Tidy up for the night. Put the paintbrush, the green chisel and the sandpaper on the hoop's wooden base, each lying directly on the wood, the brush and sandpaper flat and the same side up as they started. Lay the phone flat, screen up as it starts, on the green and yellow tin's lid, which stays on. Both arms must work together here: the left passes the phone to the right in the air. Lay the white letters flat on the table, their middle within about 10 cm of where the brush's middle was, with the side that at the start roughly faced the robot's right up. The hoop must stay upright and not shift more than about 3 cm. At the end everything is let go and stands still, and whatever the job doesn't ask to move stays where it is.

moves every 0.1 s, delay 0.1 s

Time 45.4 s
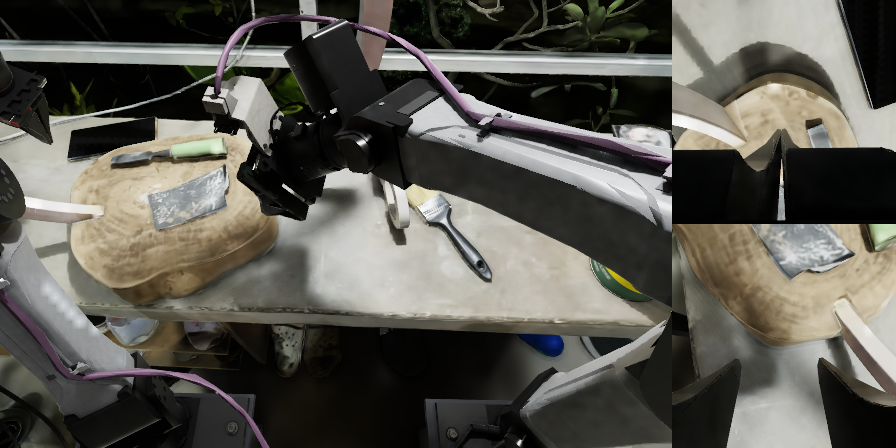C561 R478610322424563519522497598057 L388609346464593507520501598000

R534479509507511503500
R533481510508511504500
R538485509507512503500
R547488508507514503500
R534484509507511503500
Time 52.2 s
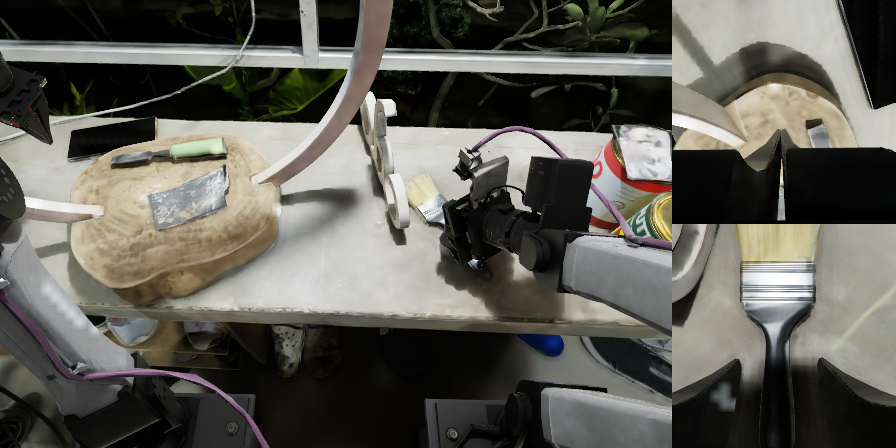C561 R546642326462567564586500551057 L388609346464593506520501598000

R501510496496501499500
R501508496497501499500
R501507497497501499460
R501506497497501499460
R501506497497501499462
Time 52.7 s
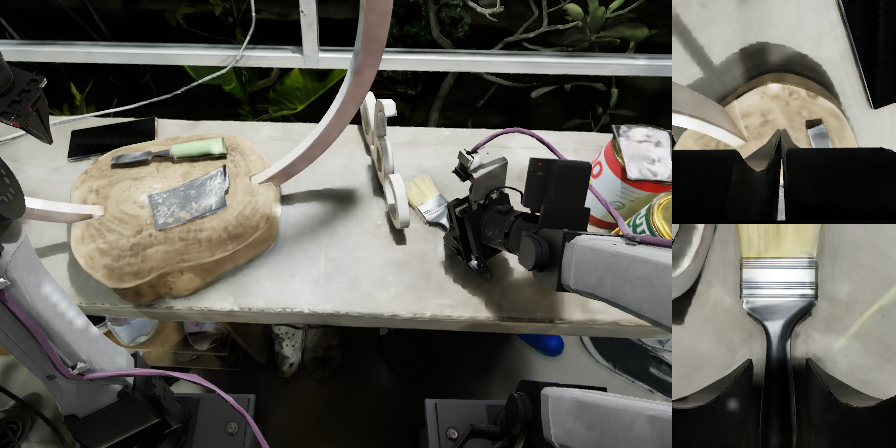C561 R546643326462568563586501551021 L388609346464593506520501598000

R501506497498501499479
R501506497498501499480
R501506497498501499480
R501506497
R501505497
R501505497
R501505497
R501505497
R501505497
R501505497
R501505497
R501496500502501499490
R501487504505501499490
R501481506508501499490
R500476507510501499490
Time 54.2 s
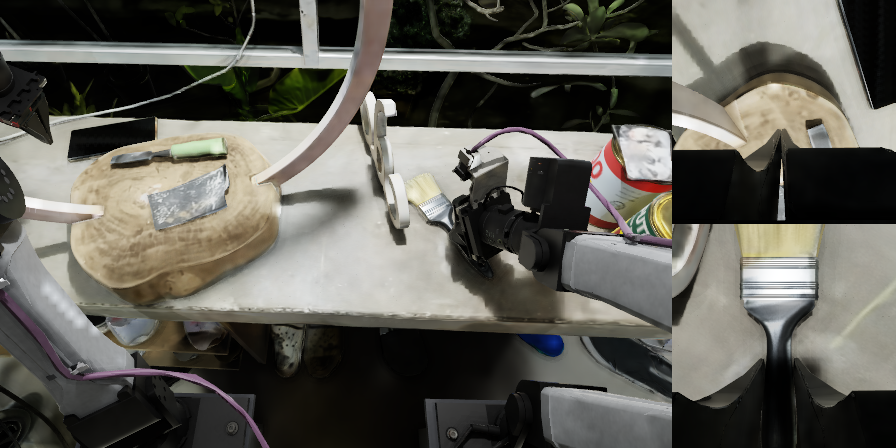C561 R547642327464567565587499550021 L388609346464593506520501598000

R504467506510501500490
R509460505510502500490
R510446500509502501490
R511433499510501501490
R496431489508496502490
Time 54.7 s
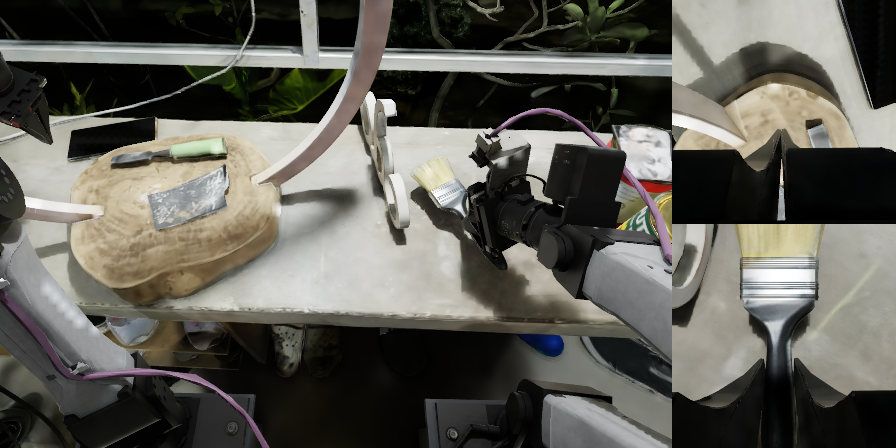C561 R551628325468564570589496545021 L388609346464593506520501598000

R481435480506491502490
R467455478503487502490
R460469481502484501490
R456482481499483501490
R470487487500489501490
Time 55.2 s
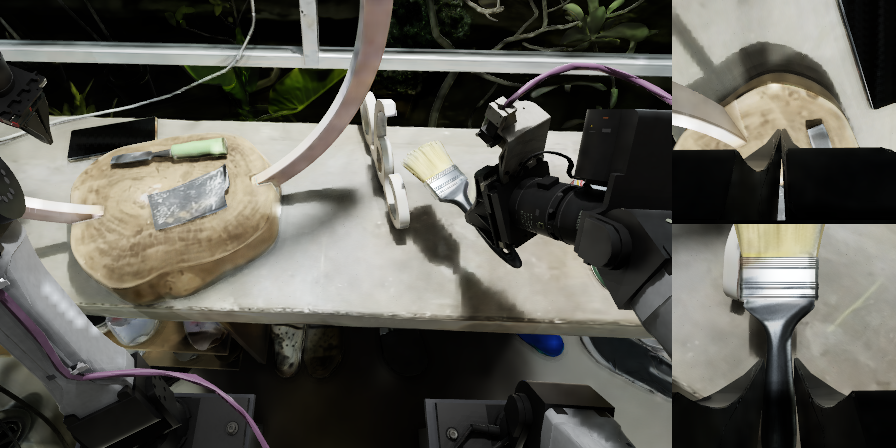C561 R540613316457565562582499558021 L388609346464593506520501598000

R470486494501490500490
R465487496501489500490
R457488495499487500490
R470492496499492500490
R471492498499493501490
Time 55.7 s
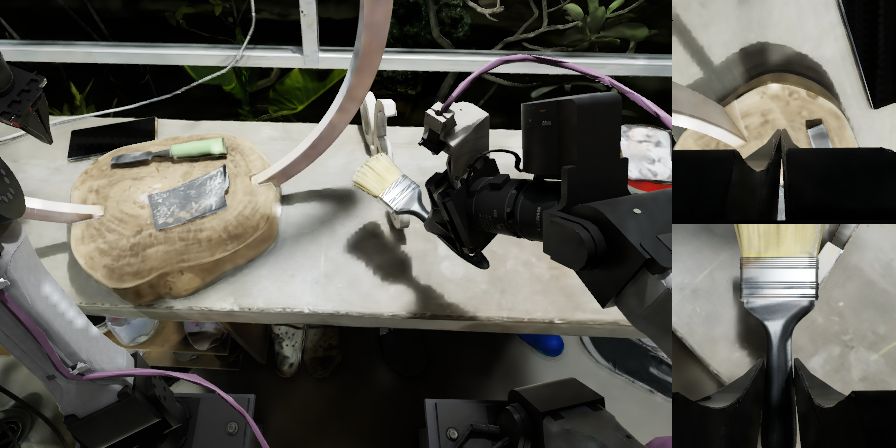C561 R527611313448567553571499570021 L388609346464593506520501598000

R466492500500492501490
R457491501499489501490
R468491502501492501490
R468489504502493502490
R463489504502492502490
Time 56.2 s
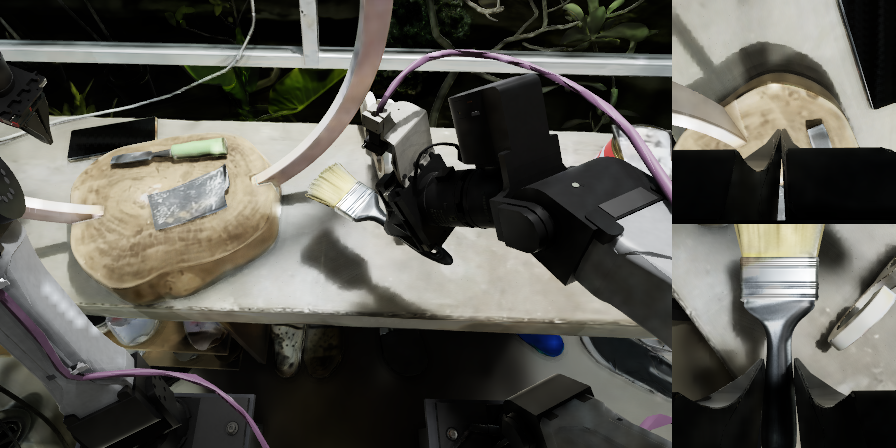C561 R513611312443570543561501579021 L388609346464593506520501598000

R455489504502489502490
R467491503502493502490
R467491503502493502490
R462490504502492502490
R454490504502490503490
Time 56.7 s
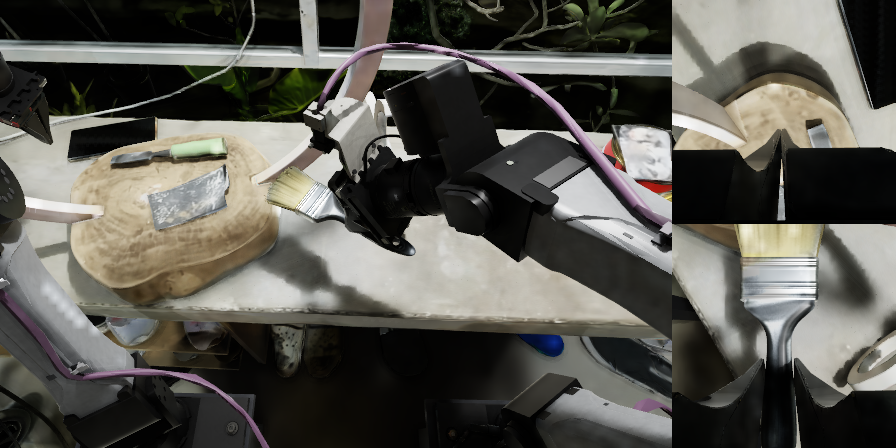C561 R498610313438570535550502587021 L388609346464593506520501598000

R467491502502493503490
R467491502502493503490
R461491502503491503490
R452491503503489503490
R465493500502492503490
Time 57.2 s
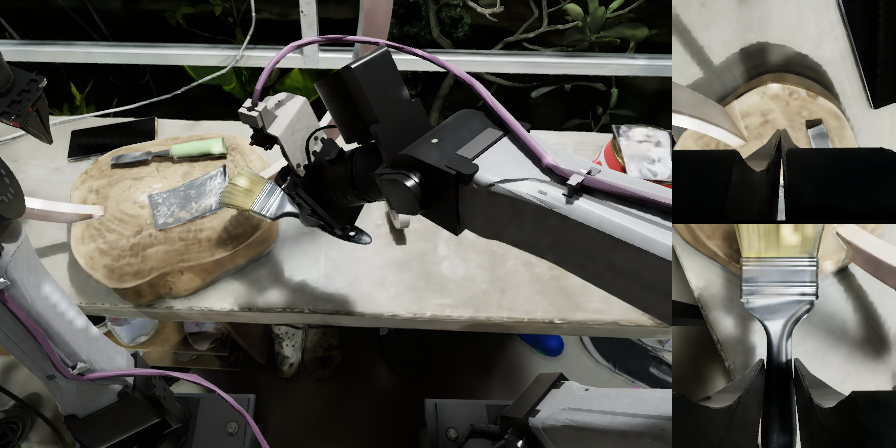C561 R485610315434570528541502591021 L388609346464593506520501598000

R465493501502492503490
R461492501503491504490
R452493501503489504490
R464494498502491504490
R464494498502490504490
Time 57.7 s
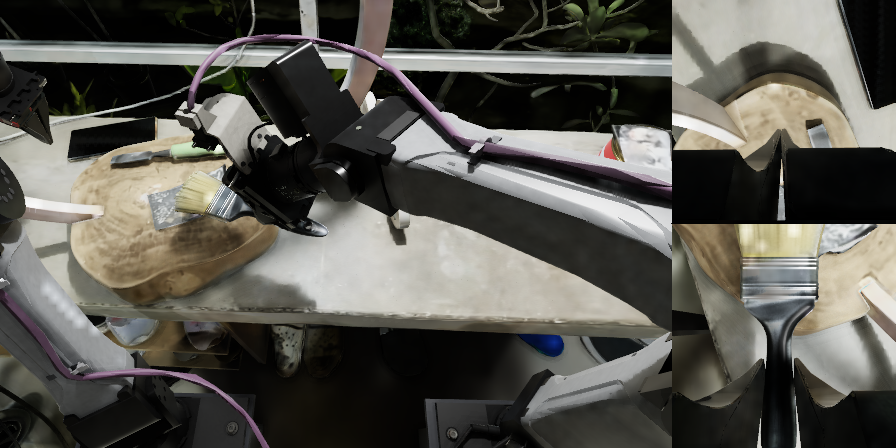C561 R471611316431569522532501595021 L388609346464593506520501598000

R459493497503489505490
R450494497503487505490
R463496494502489504490
R463497494502489505490
R459497495503489506490
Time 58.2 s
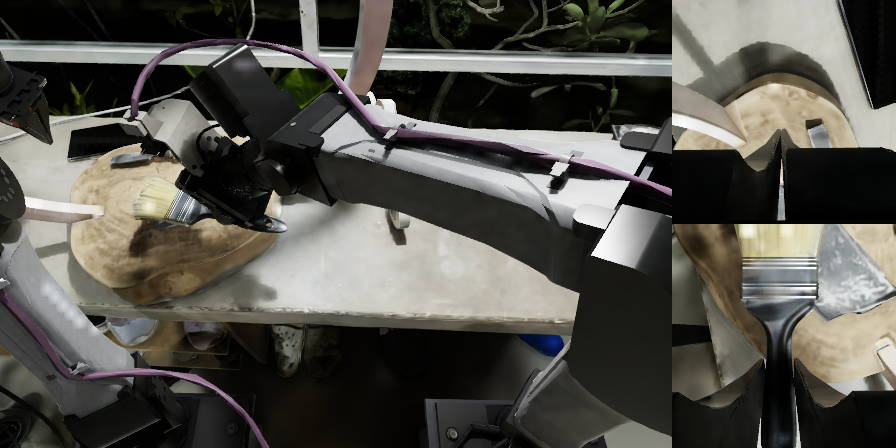C561 R457612316429568516523501597021 L388609346464593506520501598000

R450498494503487506490
R463499492502489504490
R467502491501490504490
R468502492502490504490
R466503491502490504490
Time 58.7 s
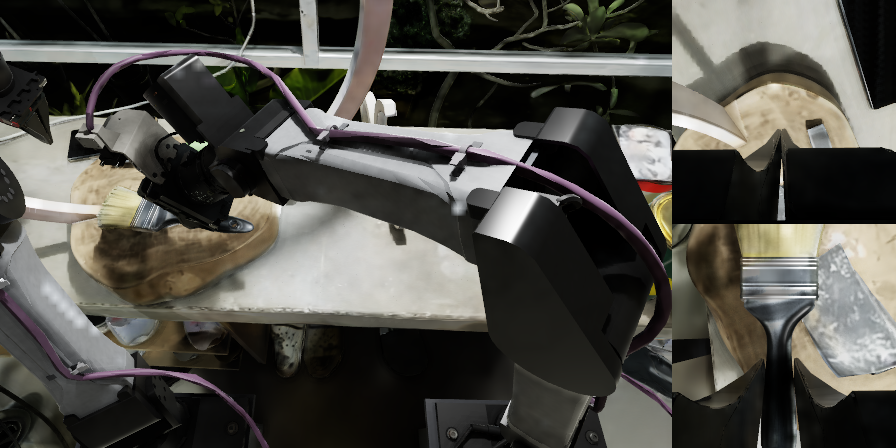C561 R444615317426566511514499599021 L388609346464593506520501598000

R470504489502490503490
R475501491502492504490
R481500493501493504490
R485500493500494503490
R488502492500495502490
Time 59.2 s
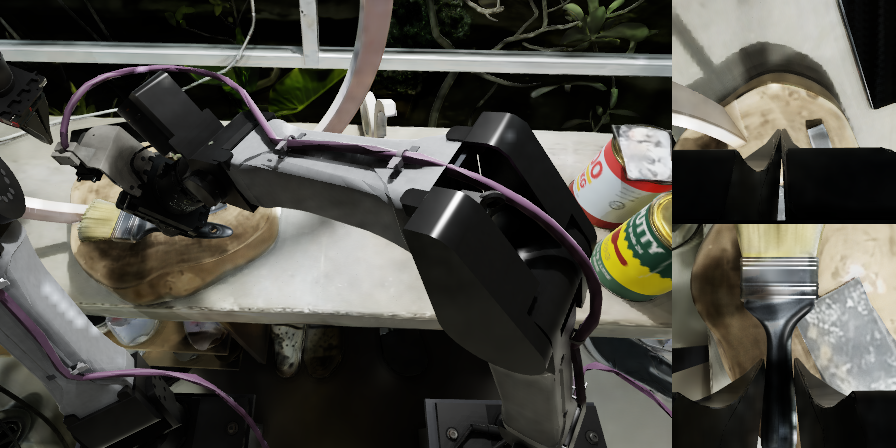C561 R436620316425566507508498600021 L388609346464593506520501598000

R489502492500495502490
R489502491500495502490
R488502492500495502490
R488501493500495502490
R489498493501496502490
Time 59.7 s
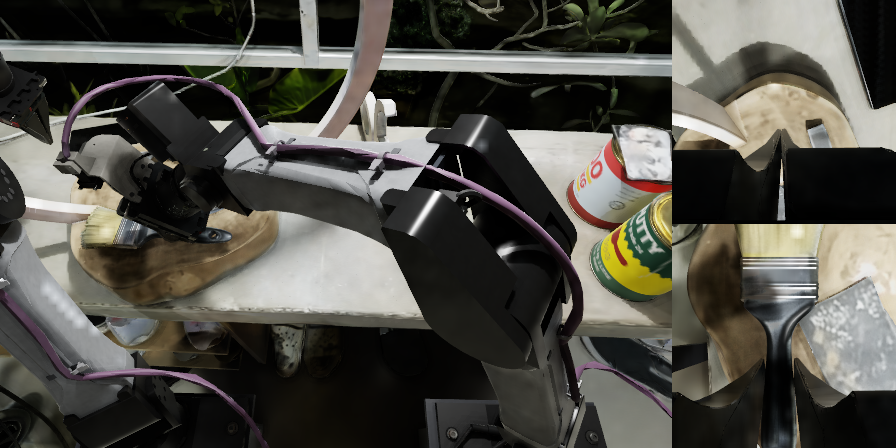C561 R435624315426568505506499600021 L388609346464593506520501598000

R491496493501496503490
R491494493501496503490
R492494494501496503490
R492494494501496503490
R492494494501496503490
R493495494500497502490
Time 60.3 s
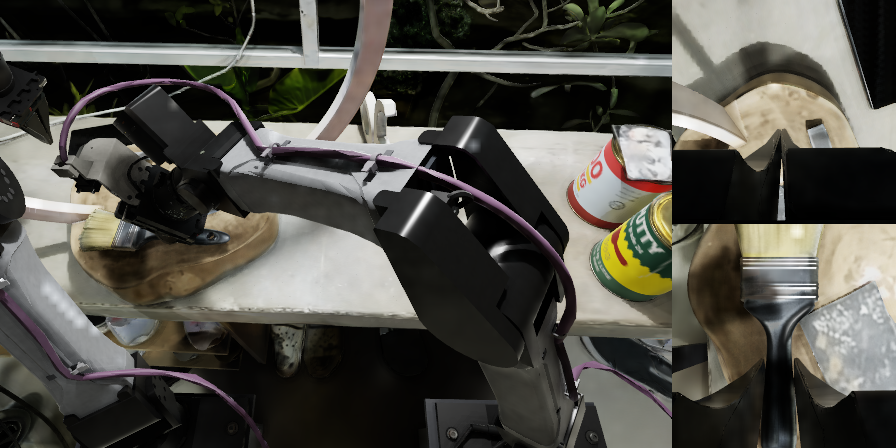C561 R434623314426567504505499600021 L388609346464593506520501598000

R495496496500498502490
R498498498
hold
hold
R501502500
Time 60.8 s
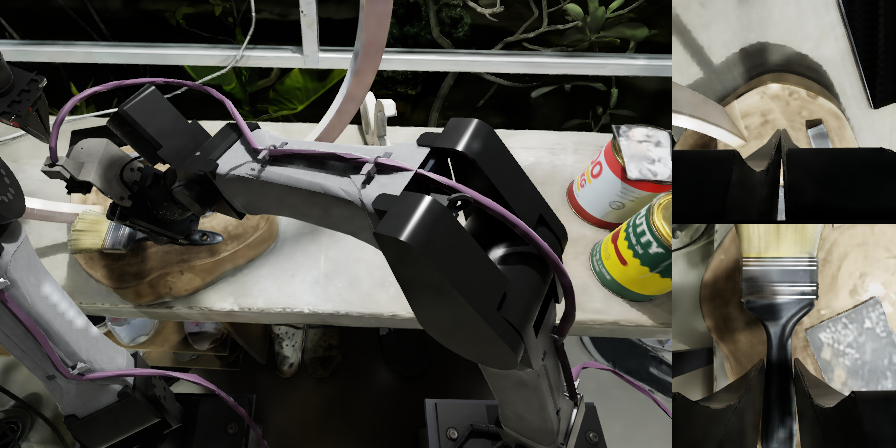C561 R432622313424565503503499600021 L388609346464593506520501598000

R501502500
R501502500
R501502500
R501502500
R501502500
R501502499
R502502500
R501502500
R501502500
R501502500
R501501500
R501502500
R501502500
R502506499499500498490
R502510499
R502513499499500497490
R502512499498500497490
R502513499498500497490
R502512499
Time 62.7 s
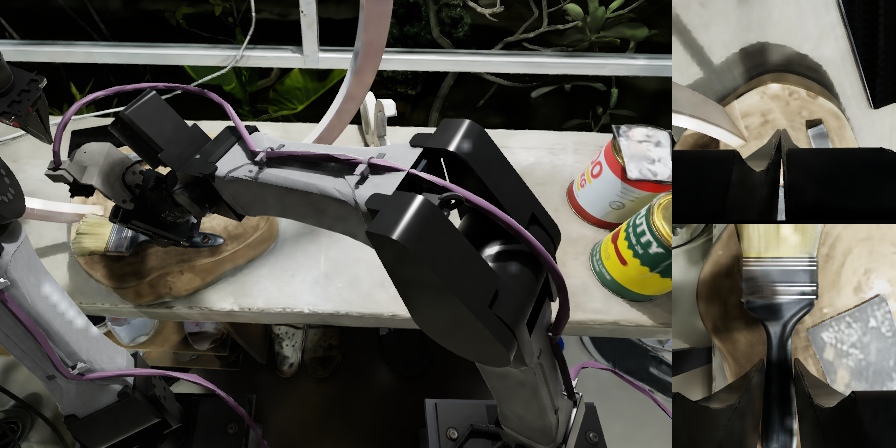C561 R432625313425567502503500600021 L388609346464593506520501598000

R502510499
R502510499499500498490
R502511499
R502510499
R502508499
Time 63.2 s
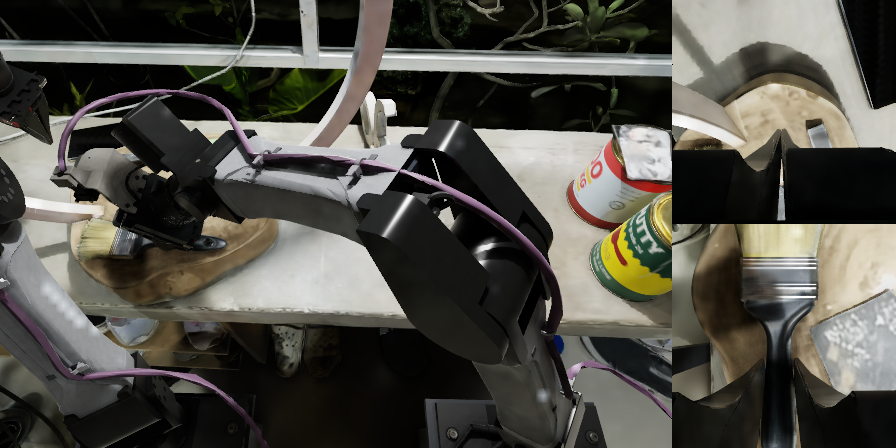C561 R433627313426568502503500600021 L388609346464593506520501598000

R502506499
R502505499
R502505499
R501504500
R501503500
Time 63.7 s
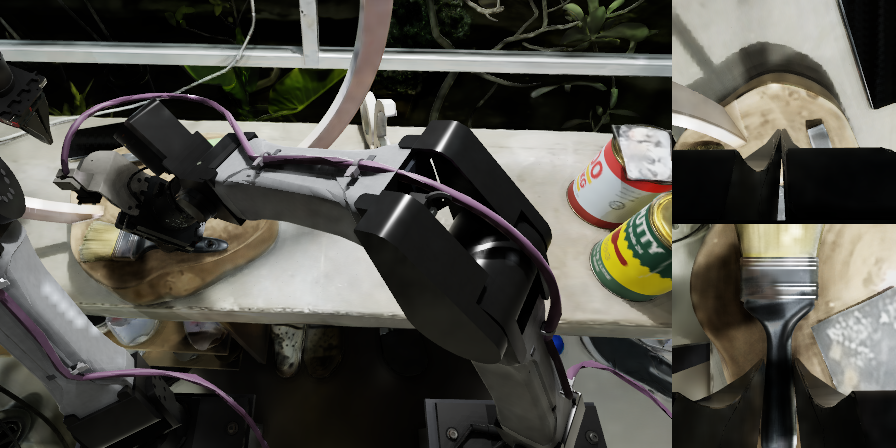C561 R433628313427568502503501600021 L388609346464593506520501598000

R501503500
R501503500
R501503500
R501503500
R501502500
R501502500
R500502500
R501502500
R500502500
R500502500
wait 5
R500502500499500499518
R500501500499500499518
R500501500500500499515
R500500502
R501500503
R501500503
R503493500
R505486498
R508480495
R510474492
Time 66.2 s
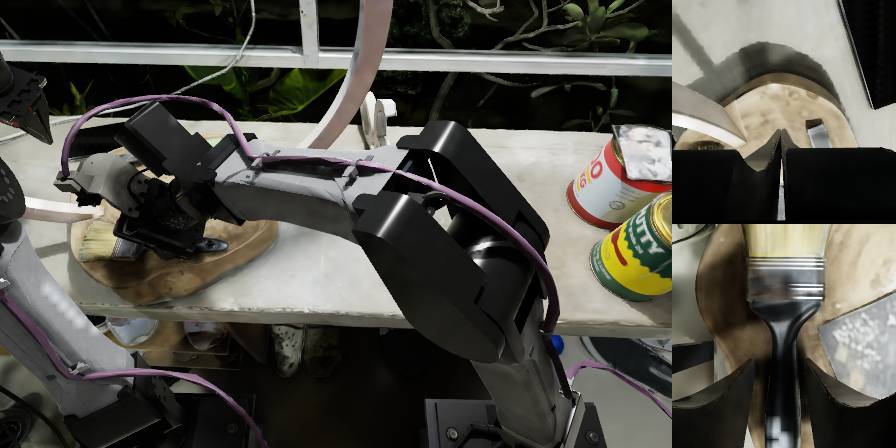C561 R433628312427568500501502600037 L388609346464593506520501598000

R516465491499504502500
R521458492496506504500
R525449496492512507500 L504504512503502499500
R526442501490516511500 L507508524507504497500
R527443505489518513509 L512514535510506495500
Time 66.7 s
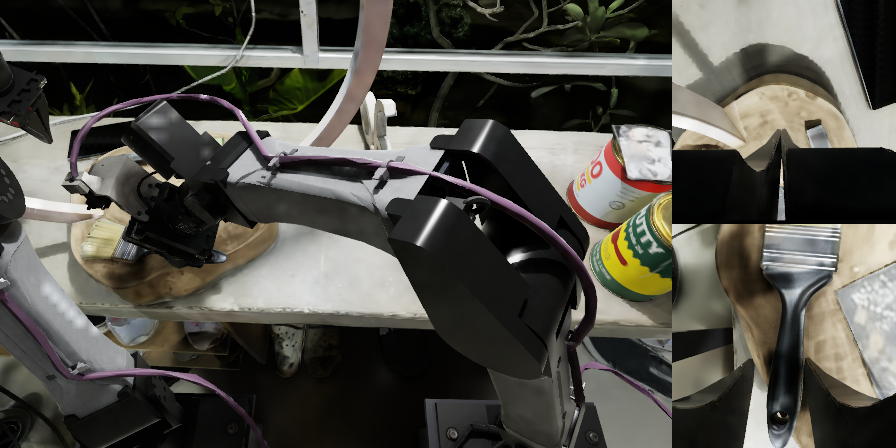C561 R440625308429571499507508599037 L387609348464593508520499598000

R525449507489518513509 L518519540510508492500
R520456504490516512505 L521520537509508491500
R520461502490515512500 L523521537509509490500
R520461502490515512500 L523520539510509490500
R521460503491515512500 L524520537510509490500
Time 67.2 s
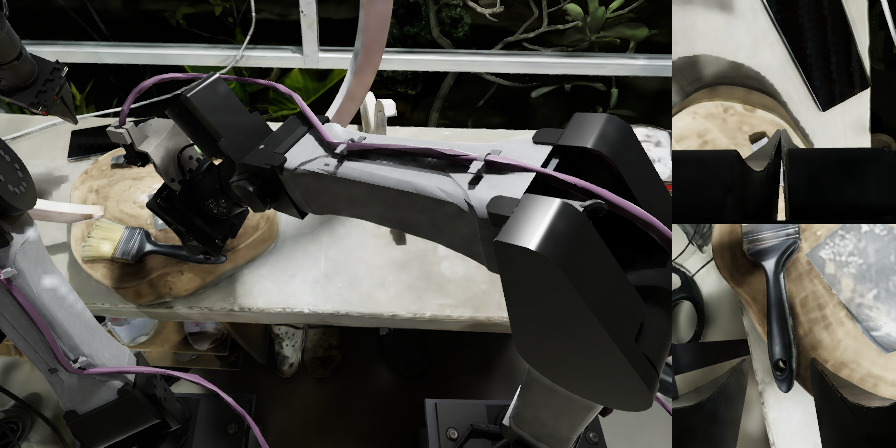C561 R449617310425566506527522594045 L390615362470592525526483595000

R521460504492515513500 L526522537510510490500
R522462504492516513500 L528523537510510490500
R521464503492515513500 L528525533508510490500
R521465503491515513500 L529530531507510489500
R522466504491515513500 L530532531507510489500
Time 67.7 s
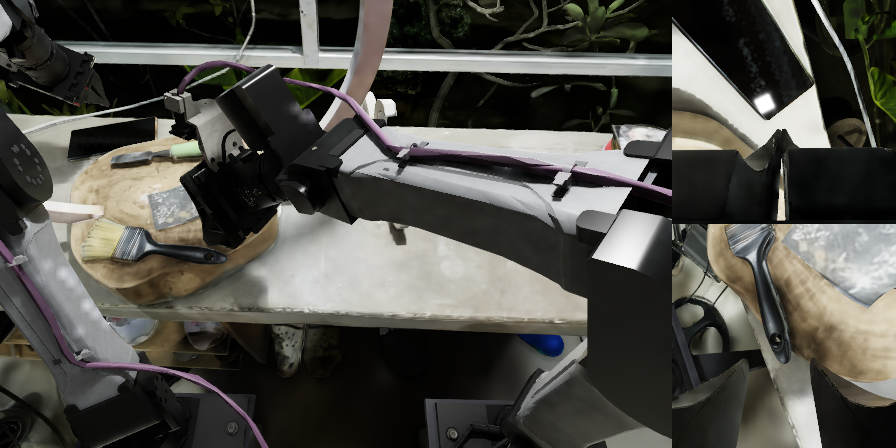C561 R457613312421560514542535584045 L396621378479588542533466588000

R522467504492515512500 L529530529506509489500
R523467504492515513500 L530533528505509490500
R524467504492516513500 L530534529506508490500
R522468504493514512500 L527529525505507491500
R525469505491516513500 L523530514501506492500
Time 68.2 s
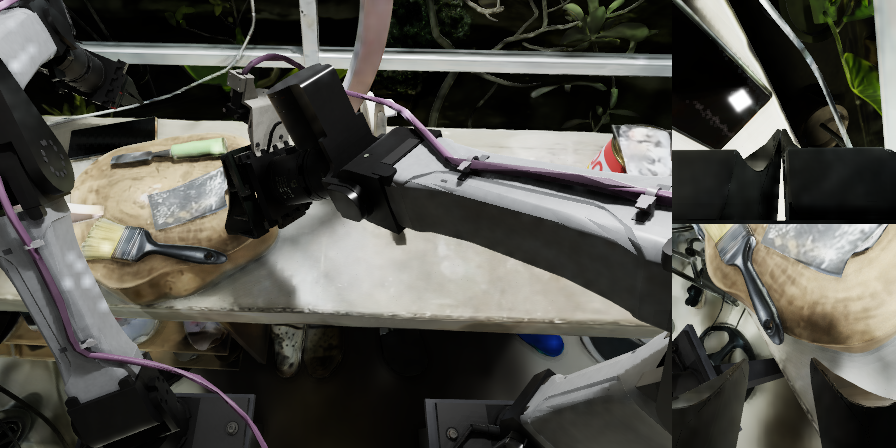C561 R466610314420555522553549569045 L403632390491585552537455581000

R528469506490518515500 L518530508499504493500
R533470507489520516500 L513521506500503495500
R533469508488520516500 L511513504500503496500
R533470509488520516500 L510506503500503497500
R532471509488520517500 L509505503500503497500
